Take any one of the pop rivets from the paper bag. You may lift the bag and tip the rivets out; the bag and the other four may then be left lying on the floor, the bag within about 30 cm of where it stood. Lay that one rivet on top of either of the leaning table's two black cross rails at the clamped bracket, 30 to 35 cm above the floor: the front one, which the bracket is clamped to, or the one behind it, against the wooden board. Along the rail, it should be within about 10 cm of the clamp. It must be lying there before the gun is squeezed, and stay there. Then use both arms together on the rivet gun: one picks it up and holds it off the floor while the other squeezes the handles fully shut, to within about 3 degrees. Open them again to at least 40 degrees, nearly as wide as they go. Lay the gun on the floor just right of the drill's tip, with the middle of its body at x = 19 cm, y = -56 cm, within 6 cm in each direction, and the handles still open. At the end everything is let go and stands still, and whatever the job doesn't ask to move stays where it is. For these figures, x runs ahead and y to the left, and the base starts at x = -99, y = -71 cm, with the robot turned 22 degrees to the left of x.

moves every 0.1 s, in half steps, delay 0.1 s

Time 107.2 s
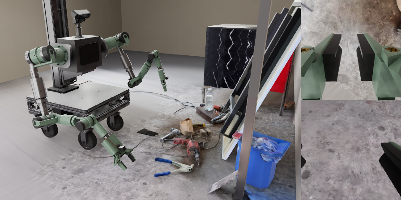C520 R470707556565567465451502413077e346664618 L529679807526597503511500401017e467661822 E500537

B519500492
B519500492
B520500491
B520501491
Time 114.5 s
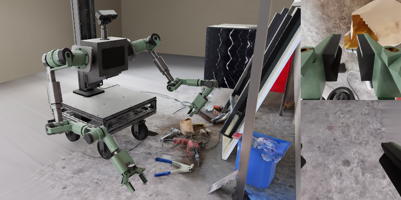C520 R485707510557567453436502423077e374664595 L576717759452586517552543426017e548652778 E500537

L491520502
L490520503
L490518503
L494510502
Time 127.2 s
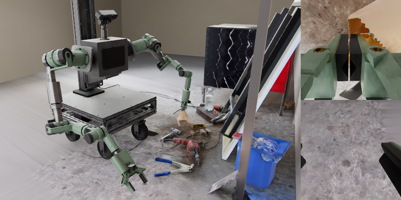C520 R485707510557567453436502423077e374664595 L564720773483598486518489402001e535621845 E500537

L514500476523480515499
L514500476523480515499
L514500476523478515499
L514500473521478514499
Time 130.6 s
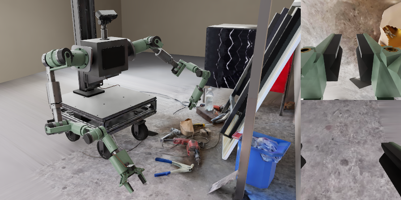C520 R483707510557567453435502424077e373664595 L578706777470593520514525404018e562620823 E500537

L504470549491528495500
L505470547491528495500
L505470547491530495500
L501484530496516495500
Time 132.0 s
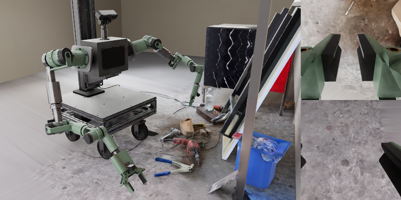C520 R484707510557567453435502424077e373664595 L581709787483598513479509403018e554611838 E500537

L508600504484534493500e466526512
L503604510485538491500e463526512
L500602516485540489500e460526515
L495592519487540490500e460522515
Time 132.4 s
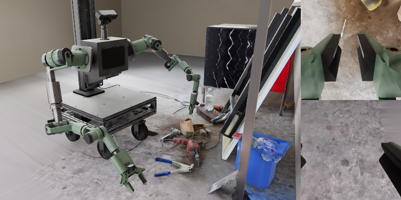C520 R484707510557567453435502424077e373664595 L583732789493600505451500413018e547616840 E500537

L491580520490538490500e465520511
L488566517492534491500e469516510
L487550516495526494500e477512506
L492528509497514497500e487508503
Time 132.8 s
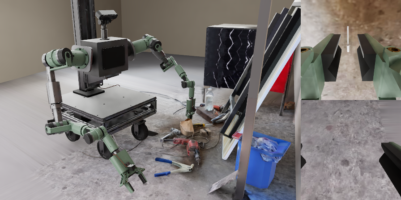C520 R484707510557567453435502424077e373664595 L582746792500600499430499429018e541620842 E500537

L497510503e496504501
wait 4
L498502501
L498504504
L498506504500498500500
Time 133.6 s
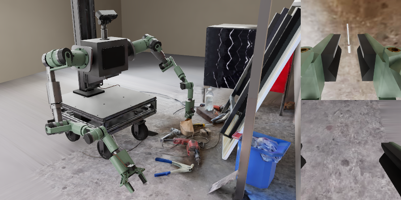C520 R484707510557567453435502424077e373664595 L581748793500600499429499430018e539621843 E500537

L497506503
L497504503500498500500
L497506503500496500500
L495506504
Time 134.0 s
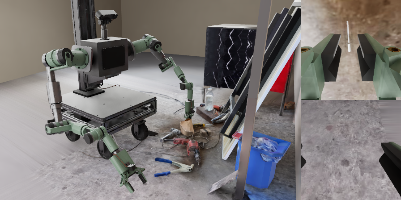C520 R484707510557567453435502424077e373664595 L580749794500600499430499429018e539621843 E500537

L497504503
L500506503500498500500
L498508501
L498506501
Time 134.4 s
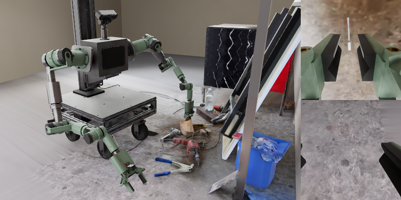C520 R484707510557567453435502424077e373664595 L580750795500600499431499428018e538622843 E500537

L500506500
L500506500
L500504500
L500506500
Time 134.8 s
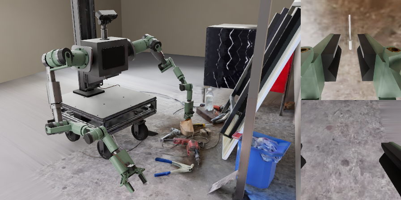C520 R484707510557567453435502424077e373664595 L579751795500600500431500427018e538622843 E500537

L500508500
L500506500
L500506500
L499506498
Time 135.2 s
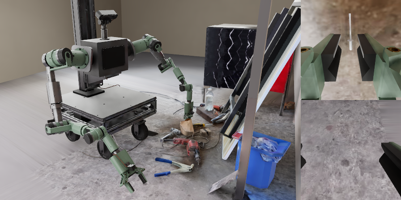C520 R484707510557567453435502424077e373664595 L579753796500600500431500427018e537623842 E500537

L499504498
L500506500
L500508500
L502506499
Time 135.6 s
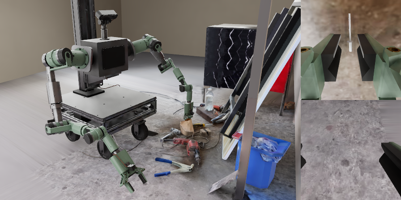C520 R484707510557567453435502424077e373664595 L579754796500600500431500427018e537624842 E500537

L502506499
L500506500
L500500500
L500500500
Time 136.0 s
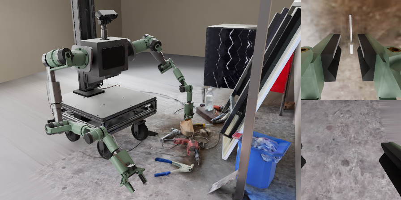C520 R484707510557567453436502423077e374664595 L580754796500600500431500428019e537624841 E500537

hold
L500498500
L498498501
hold
L500498500
hold
L500500500500500500480
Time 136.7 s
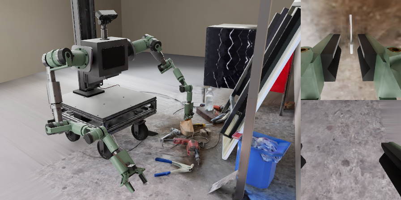C520 R484707510557567453436502423077e374664595 L580754796500600500431500427019e537624841 E500537

L500500500500500500480
L500500500500500500490
hold
hold
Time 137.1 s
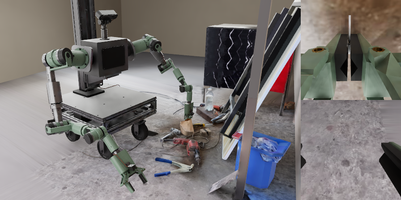C520 R484707510557567453436502423077e374664595 L579754795500600499431499428002e537623842 E500537

hold
L500484500
L500470500
L501456502
L500446503
L500468503
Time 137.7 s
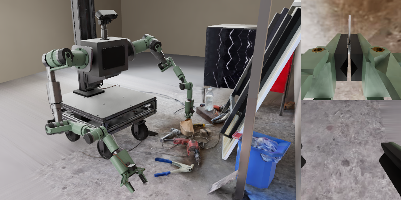C520 R484707510557567453436502423077e374664595 L580745795500600499431499427002e538620844 E500537

L500494503
hold
hold
L515466477497488500497
L529432456496476498497
